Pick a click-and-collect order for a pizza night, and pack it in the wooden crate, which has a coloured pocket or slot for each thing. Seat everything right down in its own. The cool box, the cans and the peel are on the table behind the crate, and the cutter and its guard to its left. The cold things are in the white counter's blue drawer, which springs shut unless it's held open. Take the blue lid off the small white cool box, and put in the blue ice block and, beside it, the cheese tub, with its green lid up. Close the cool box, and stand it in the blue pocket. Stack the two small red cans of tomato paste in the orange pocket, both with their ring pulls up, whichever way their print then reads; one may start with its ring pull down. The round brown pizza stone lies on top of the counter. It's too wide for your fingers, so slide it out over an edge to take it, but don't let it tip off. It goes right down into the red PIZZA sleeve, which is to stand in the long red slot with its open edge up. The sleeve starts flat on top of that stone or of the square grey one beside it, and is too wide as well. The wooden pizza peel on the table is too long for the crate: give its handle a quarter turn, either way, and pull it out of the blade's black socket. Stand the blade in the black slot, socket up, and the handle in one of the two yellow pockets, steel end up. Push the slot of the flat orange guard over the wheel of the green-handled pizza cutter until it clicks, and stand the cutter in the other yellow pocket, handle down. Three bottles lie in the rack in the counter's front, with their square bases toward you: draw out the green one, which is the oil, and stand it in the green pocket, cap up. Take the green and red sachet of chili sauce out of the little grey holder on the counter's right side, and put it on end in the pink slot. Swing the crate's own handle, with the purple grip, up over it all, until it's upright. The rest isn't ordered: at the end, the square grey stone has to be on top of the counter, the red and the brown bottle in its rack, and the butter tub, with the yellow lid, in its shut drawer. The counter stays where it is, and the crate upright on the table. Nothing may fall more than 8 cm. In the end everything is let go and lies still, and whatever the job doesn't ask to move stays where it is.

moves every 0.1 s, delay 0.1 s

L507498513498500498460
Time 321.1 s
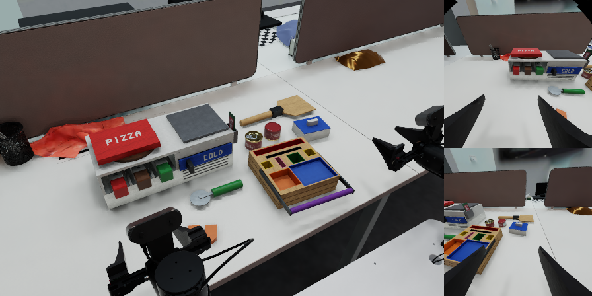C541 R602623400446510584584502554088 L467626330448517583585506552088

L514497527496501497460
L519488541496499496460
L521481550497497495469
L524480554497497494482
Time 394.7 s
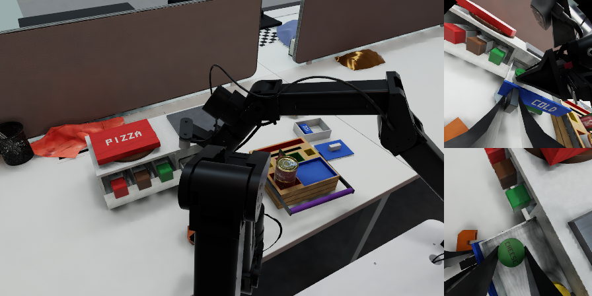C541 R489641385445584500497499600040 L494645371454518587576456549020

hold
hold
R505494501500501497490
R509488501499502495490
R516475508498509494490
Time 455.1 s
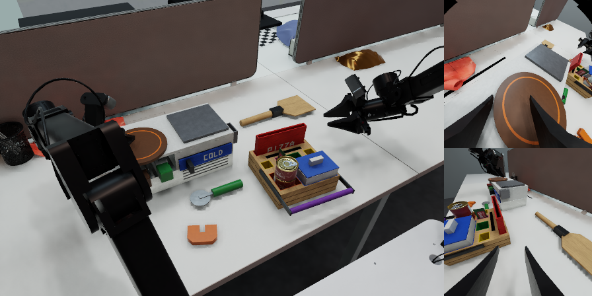C541 R576635431404528502501499600042 L444628400545549575589481458060

L508503497
L509503497
L509503496
L505503498
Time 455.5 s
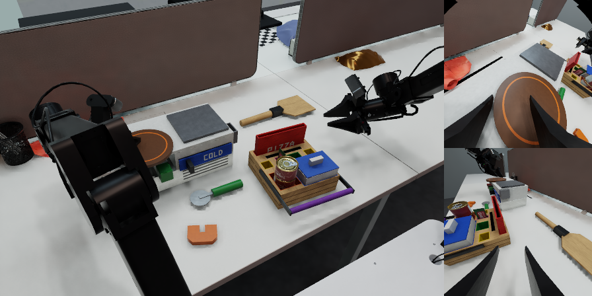C541 R576635431404528502501499600042 L447627398545548575589481458060

L504503499
L505503498
L507503497
L507503497
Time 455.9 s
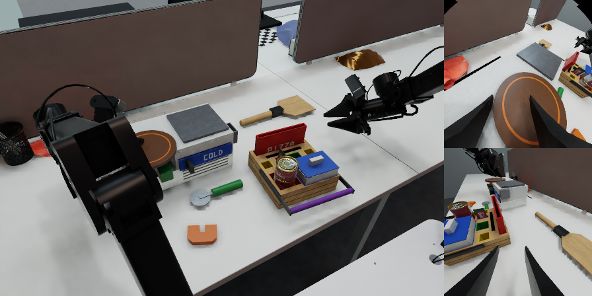C541 R576635431404528502501499600042 L449627397545548575589482458060

L506504498
L503504499
L501503500
L500503501
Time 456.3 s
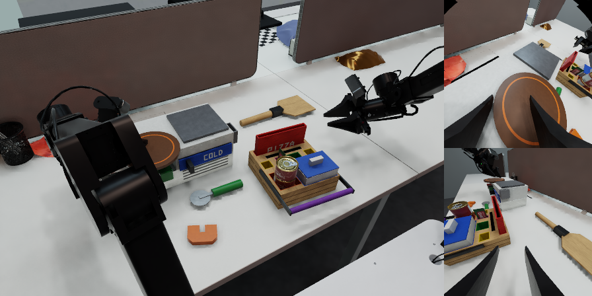C541 R576635431404528502501499600042 L451627396545548575589482458060

L500503501
L500503500
L500503500
L500503500
L499502500
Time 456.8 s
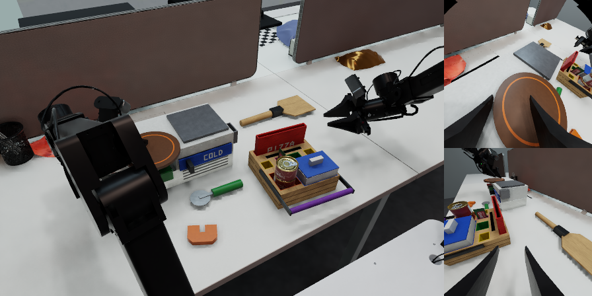C541 R576635431404528502501499600042 L451628397545549575589481459060

hold
hold
L497498501
L493495503499500499500
L495483499501500502500
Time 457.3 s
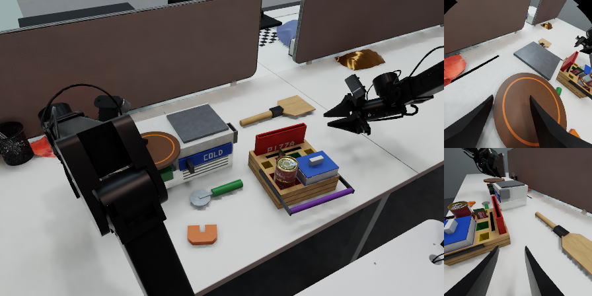C541 R576635431404528502501499600042 L451627397545550574589481459060

L500473493503500505500
L510477477512502521500
L518488463521503535500
L522496460526504544500
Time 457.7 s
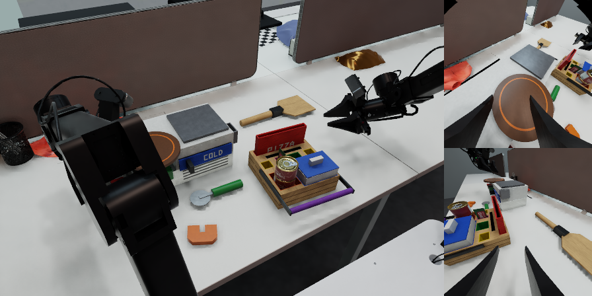C541 R576635431404528502501499600042 L454620390538550578590497457060

L522495464528504547500
L523493466528504547500
L524493467528504547500
L522496471528503546500
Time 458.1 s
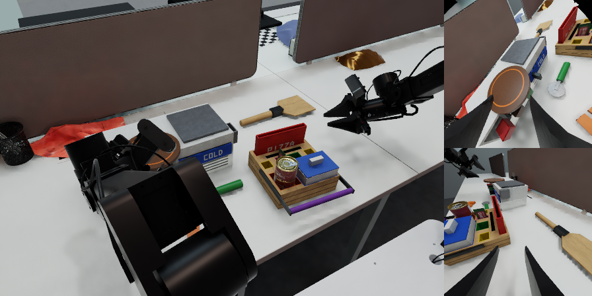C541 R576635431404528502501499600042 L465621374519538590573556461060

L520498474528503546500
L512507490528502547500
L506514505528502547500
L495513519523501536500
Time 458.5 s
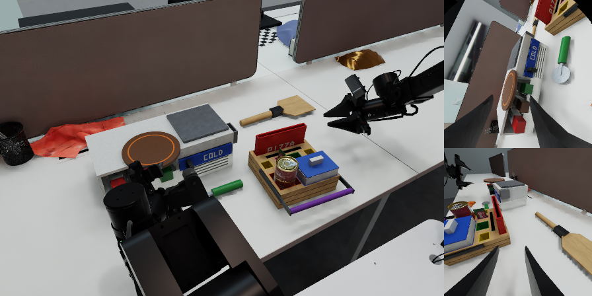C541 R576635431404528502501499600042 L473628367510513599522596485060

L488507527519500527500
L490499518512499515500
L495495505506499507500
L499494500503499503500
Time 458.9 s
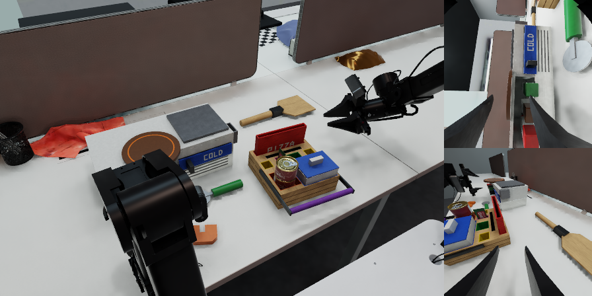C541 R576635431404528502501499600042 L470630373509501600501600499060

hold
hold
L498499499
hold
